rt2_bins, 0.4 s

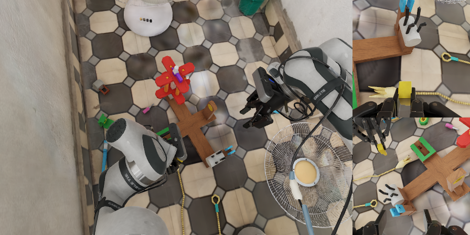R 466 -229 272, -20 51 -84, 90 -24 -35, 60. L 382 26 162, -23 -48 -85, -96 -1 27, 19. Camera 308 115 1003, 27 -14 -95, -21 -97 8

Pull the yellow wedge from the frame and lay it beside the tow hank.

0 128 128 128 128 128 128 82 85 136 123 170 152 95 255
